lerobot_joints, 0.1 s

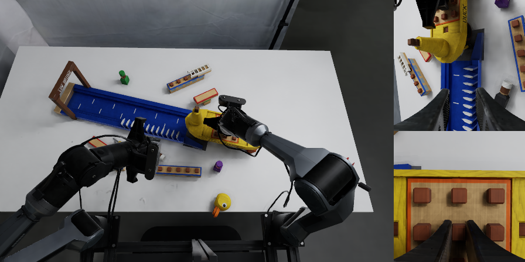R joints 54 103 -64 -22 47 64, 324 -125 87, 32 -8 -94, -24 -97 0, 13. L joints -44 60 -54 -5 49 70, 204 101 241, 45 -47 -76, -79 19 -58, 25. Camera -6 2 851, 38 -2 -92, -1 -100 2
{"right_j1.pos": 54.3, "right_j2.pos": 103.3, "right_j3.pos": -63.6, "right_j4.pos": -21.6, "right_j5.pos": 47.2, "right_j6.pos": 64.0, "right_grip.pos": 13, "left_j1.pos": -44.5, "left_j2.pos": 59.8, "left_j3.pos": -54.3, "left_j4.pos": -4.7, "left_j5.pos": 49.4, "left_j6.pos": 70.3, "left_grip.pos": 25}

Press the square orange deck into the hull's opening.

{"right_j1.pos": 54.2, "right_j2.pos": 105.9, "right_j3.pos": -62.2, "right_j4.pos": -19.5, "right_j5.pos": 48.6, "right_j6.pos": 63.8, "right_grip.pos": 0, "left_j1.pos": -44.5, "left_j2.pos": 59.8, "left_j3.pos": -54.3, "left_j4.pos": -4.7, "left_j5.pos": 49.4, "left_j6.pos": 70.3, "left_grip.pos": 24}
